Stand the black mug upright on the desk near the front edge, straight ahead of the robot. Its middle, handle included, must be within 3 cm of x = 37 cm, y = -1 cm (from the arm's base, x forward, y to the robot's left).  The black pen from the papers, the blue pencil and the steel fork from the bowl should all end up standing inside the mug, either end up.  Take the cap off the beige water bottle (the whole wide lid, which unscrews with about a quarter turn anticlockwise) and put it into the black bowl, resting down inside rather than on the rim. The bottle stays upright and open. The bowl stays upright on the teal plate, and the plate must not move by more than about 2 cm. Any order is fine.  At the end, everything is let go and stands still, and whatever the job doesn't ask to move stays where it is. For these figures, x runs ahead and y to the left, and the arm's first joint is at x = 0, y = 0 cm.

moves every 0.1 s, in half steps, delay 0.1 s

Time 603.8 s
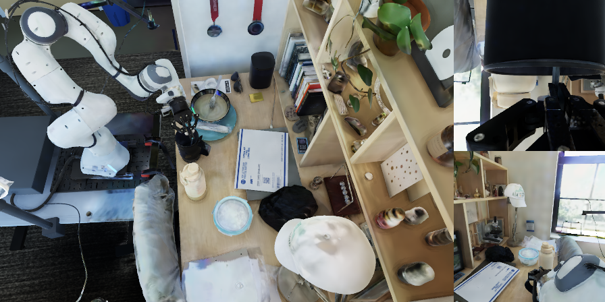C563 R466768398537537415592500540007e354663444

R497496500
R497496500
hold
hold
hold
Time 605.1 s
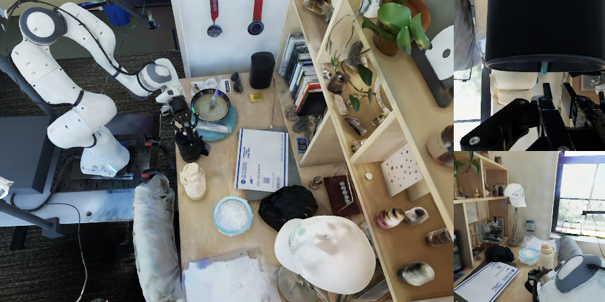C563 R466766398537536414592499540018e352663443

R502422503500490510500
R509420518500484520500
R516420533499478526500
R527424550498470531505
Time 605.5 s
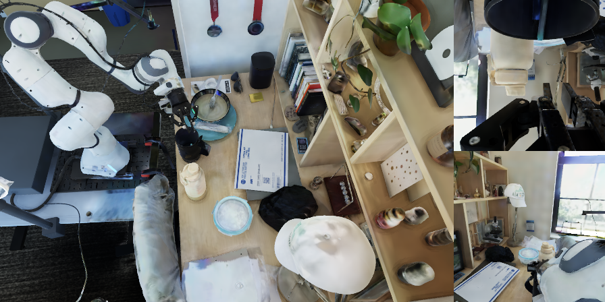C563 R467755400539538416590503543018e346660436

R532428564497464537505
R532436571497462540508
R531444572496462542500
R526458575498462544508
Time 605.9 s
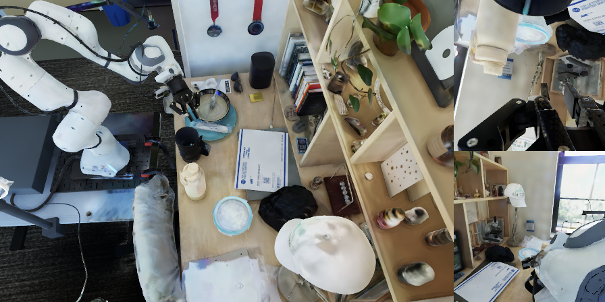C563 R471745410546544423580517558026e341658428

R524468579499462546500
R520482582503462548507
R520490585504464549500
R520498587504464549507
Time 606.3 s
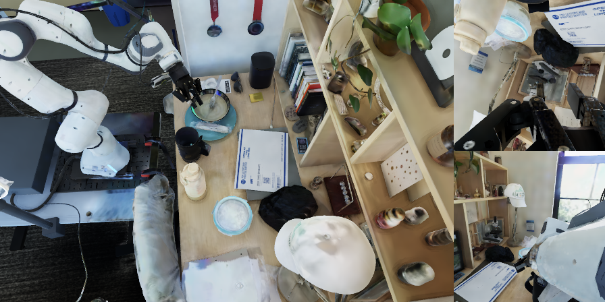C563 R475739421552552432562532571033e341656422

R519504590502464550500
R520514592502462550505
R520518592502462550500
R520526592502462550500
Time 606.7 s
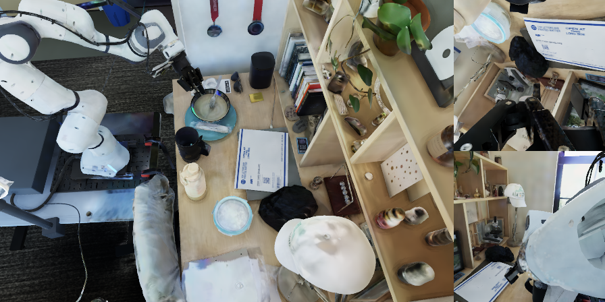C563 R477739434552562441540543581040e347652418

R519530590502462550500
R521534589502462550500
R522538591502462550500
R524540589504462549500
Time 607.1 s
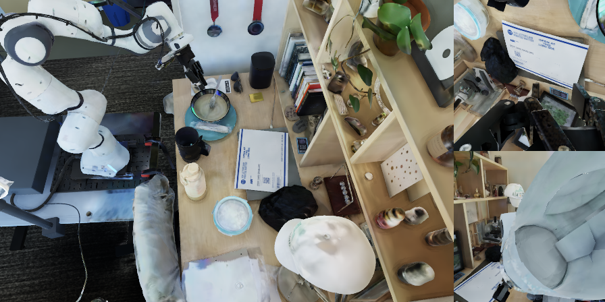C563 R480742447548572450514550585041e359649415

R524544589504462549500
R524546589502462550500
R523548592502462550500
R526548593501462549500
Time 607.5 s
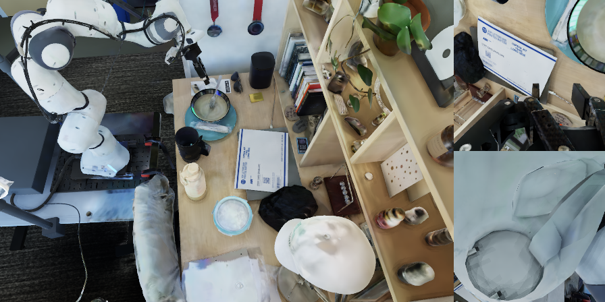C563 R482748458540581458488551585041e374648412

R529550593503460548500
R532552591503460548500
R534552590503458548500
R535554588502458546500
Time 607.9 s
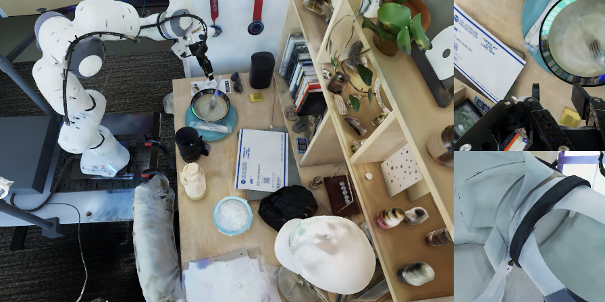C563 R485755469529589464462545580041e394651409

R535554588502458546500
R534556587502460546500
R536556586502460546500
R537558584502460546500
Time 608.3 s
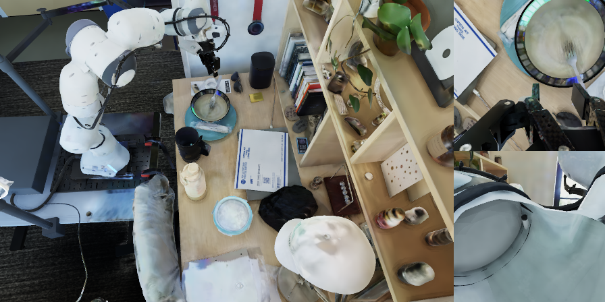C563 R488762481516593468438535570041e413660409

R539560583503460545500
R538560579502462543500
R538554572501464539500
R535546561501470532500
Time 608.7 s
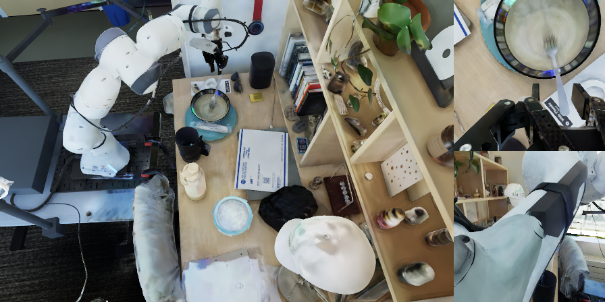C563 R491771491502595470420520557041e427673414

R531538552502474526500
R528528541503478520500
R525520534502482516500
R525514527501484514500
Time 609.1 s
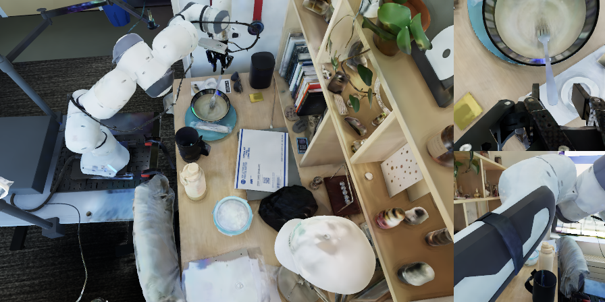C563 R493777497493595470412508548041e434684421

R522512523501486512500
R522510523502488509500
R520508517502490506500
R518508514500490507500
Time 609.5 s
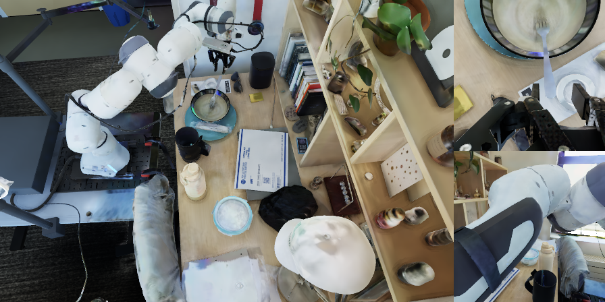C563 R494779500488595470410503544041e436690424

R517510513500488507500
R517508510499488506500
R514504509500490503500
R515500507500494500500
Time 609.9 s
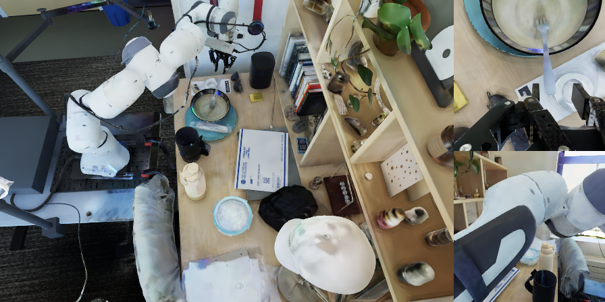C563 R495781501486594469409499541041e437693427

R514498505
R514496502
R514496502
R511496502
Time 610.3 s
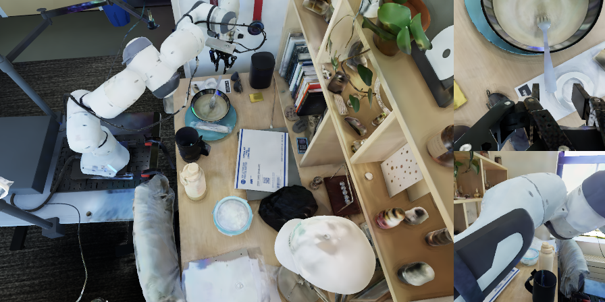C563 R496781502486594469408499540041e437694428

R507498502
hold
hold
hold
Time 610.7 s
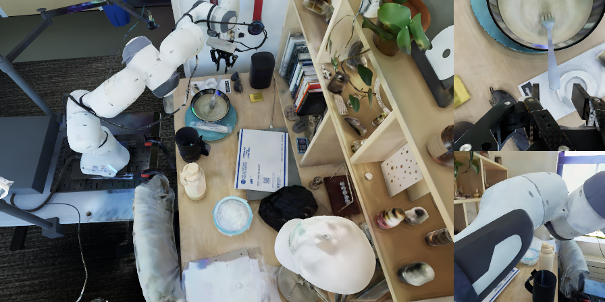C563 R497781502487594469408500538041e437694429

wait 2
R492516496
R484530492
R481548487
R480558483
R484558482
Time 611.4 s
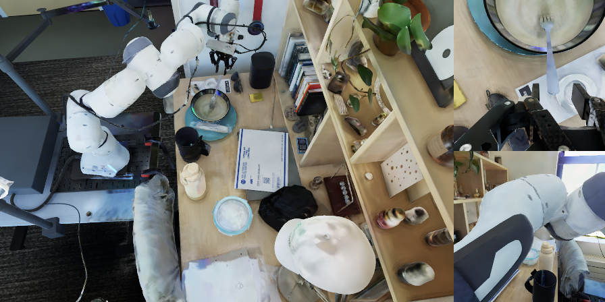C563 R495784501486594468407499538041e437695428

R488554484
R491540487503504498500
R493530490502504496500
R495520496504504495500
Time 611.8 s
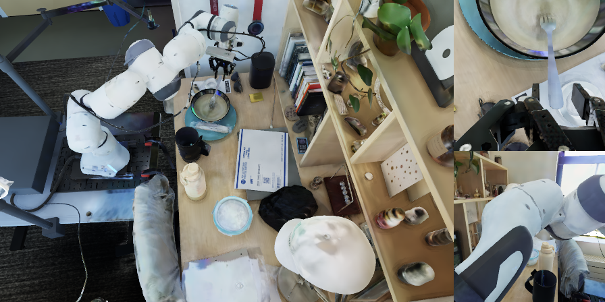C563 R494792498484593467407497537041e438696426

R494516499504504495500
R496512501504504495500
R497510500502504493500
R497510500502506493500
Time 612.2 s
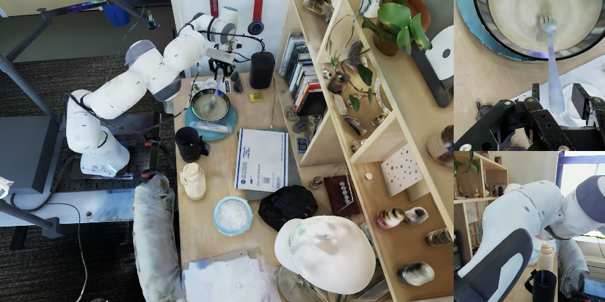C563 R494793498484593467407497537041e439696426

R497508500504506495500
R497508500504504495500
R497506500504504495500
R496506501504504495460
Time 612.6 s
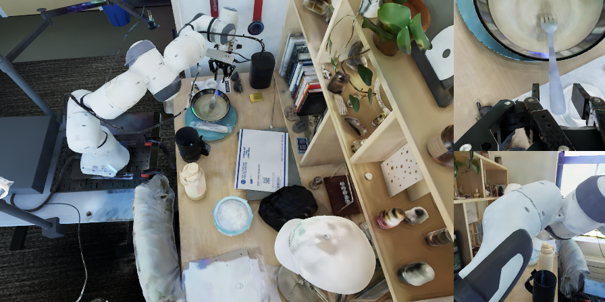C563 R494794498485593468407498537041e439696426

R496502501502504496460
R496498498500502497462
R496492498500500497472
R497490500500500497481
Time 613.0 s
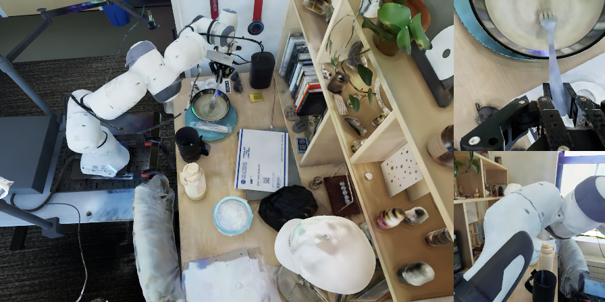C563 R493796498485594469408498539017e439696425

R497490500499500498486
R499492498500500500486
R500496500500500500486
hold
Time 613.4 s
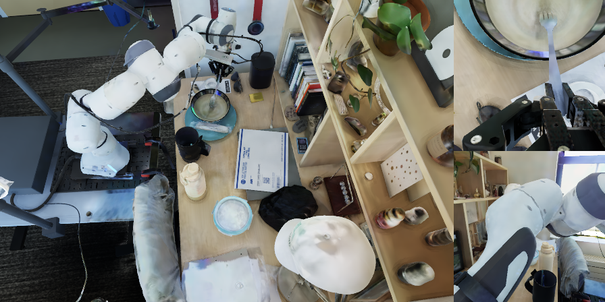C563 R493794498487594469408500539014e439694424

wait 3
R500482500
R500460500
R500424500
R499392498
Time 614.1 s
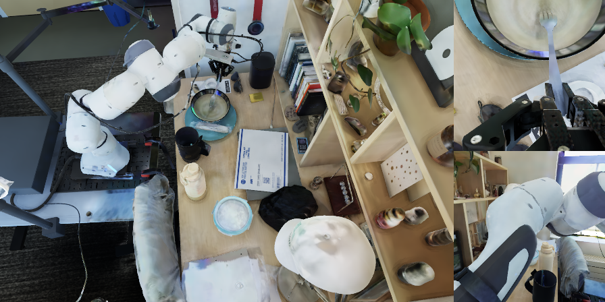C563 R494792498487594470408500539014e438693424

R498386497
R495394496
R493430498499498506490
R493464498500498507490
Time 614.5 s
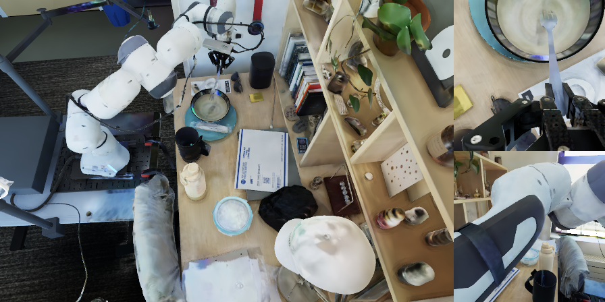C563 R494777498489595469408503540014e436688423

R493488498500498510490
R493498498500498510490
R494500499500498510490e498504511
R496500501502498509490
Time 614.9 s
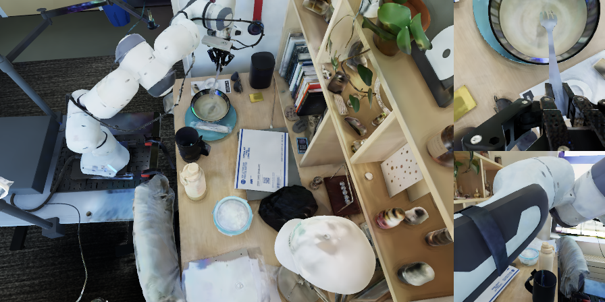C563 R494774498489594469408503540014e435686423

R498500501500498507490
R501498502
R501496504
R501498504
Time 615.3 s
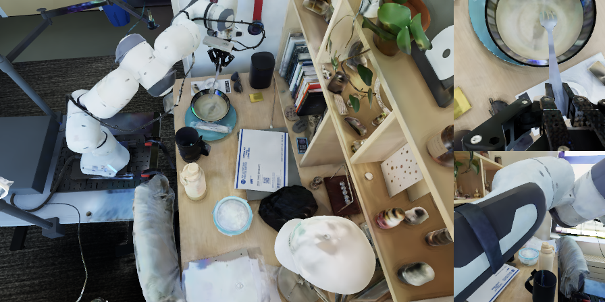C563 R493774497486594469408499539014e435686423

hold
hold
hold
hold
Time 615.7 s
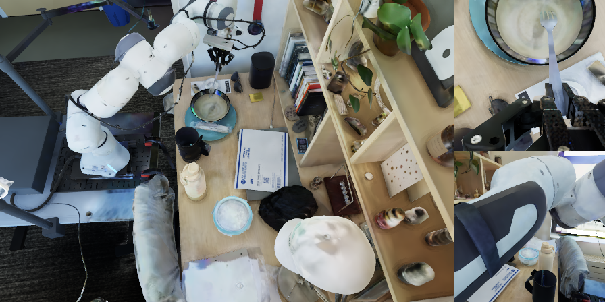C563 R493774498486594469408499539014e434686424

hold
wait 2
R491484482504500499490
R486468463506498498490
R473440430512498496490
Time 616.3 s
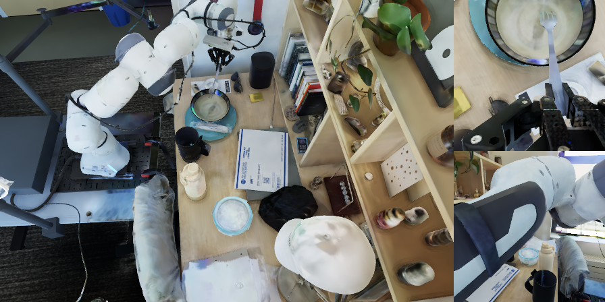C563 R493774497485594469408499539014e434685423

R465414404517496493490
R455396382519496489490
R446390366517494485490
R452426394508494484490
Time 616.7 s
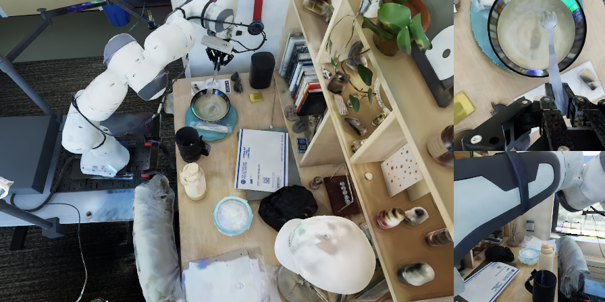C563 R491761488484597480408493539014e429674410

R447434390505496484490e339374450
R443436393508494484490e298380489
R443430385511496482490
R450430375507496480490
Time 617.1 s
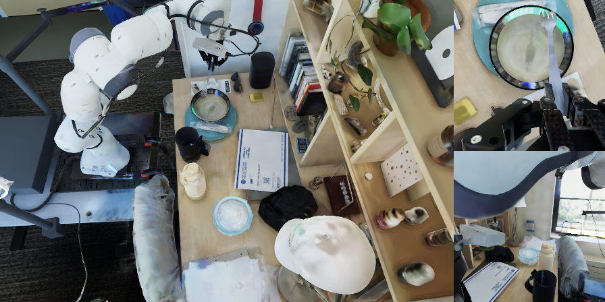C563 R485748476485599491407490536014e411658400

R467456388498500477490
R477462391490500470490
R479458397491500467490
R470458395496500471490
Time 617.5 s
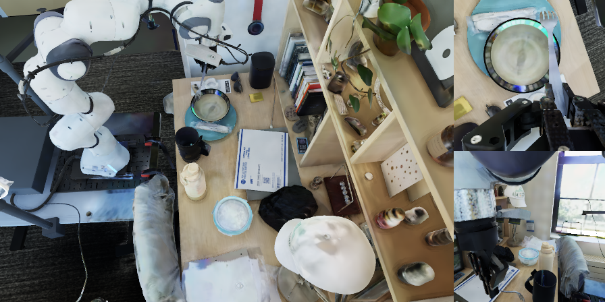C563 R479739464487599501407487533014e384648408

R471460390503500473490
R467470388506500478490
R463480388510500483490
R457492390512500486490
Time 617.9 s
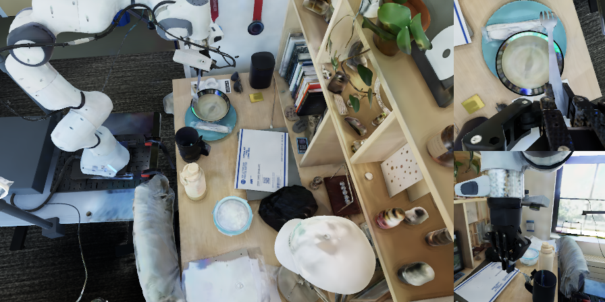C563 R475730452496600506405495532014e362649417

R453502393513500488490
R450512395515500489490
R447520397515500489490
R445530399513500491490
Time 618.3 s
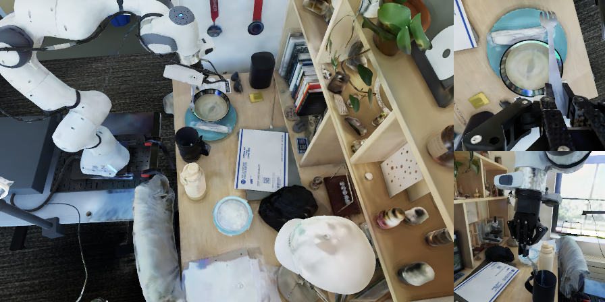C563 R471727438501599516405496530014e350651418

R445540401513500491490
R448550406513500491490
R451560410516500491490
R457570418515502489490
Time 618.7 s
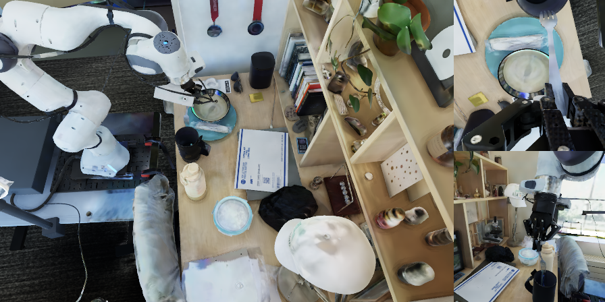C563 R464729424504596526404497528014e342654417

R462578424513502491490
R471582444508502491490e475508489
R478580459505502494490e485504489
R484590475
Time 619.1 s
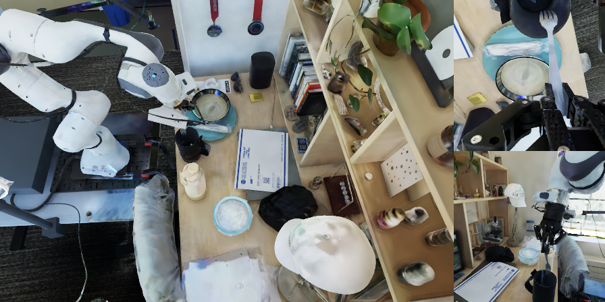C563 R460737415508593535404498527014e338655416

R487602479
R490614480494504499490
R490616480494504499490
R491594482494502502490
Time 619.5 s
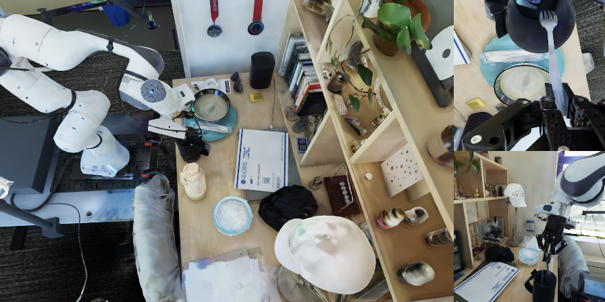C563 R458749413510592537404499527014e339654414

R493584483494502502490
R495574484494502502490
R497570485493502500490
R494568485493502500490
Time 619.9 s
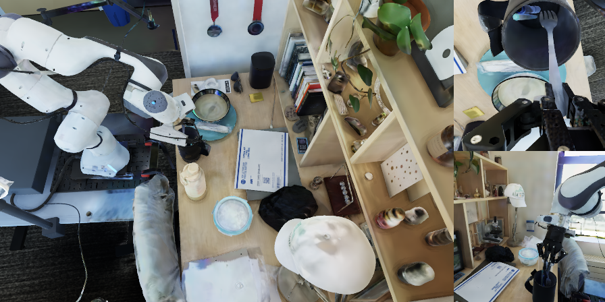C563 R458758412510592538404499527014e342652412

R493558488493502500490
R493550488494502502490
R493546488492500503490
R493544488491500502490
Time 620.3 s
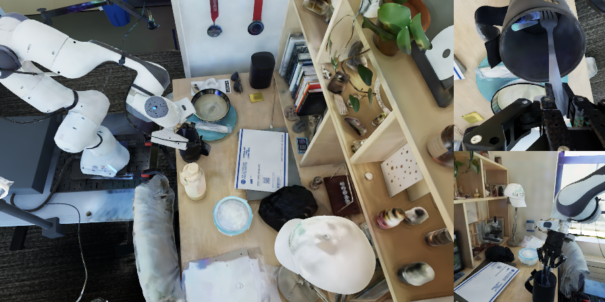C563 R458763411510592538404499528014e345651411

R493544488493502500490
R492546489493502500490
R492544489494502502490
R492538489492500503490
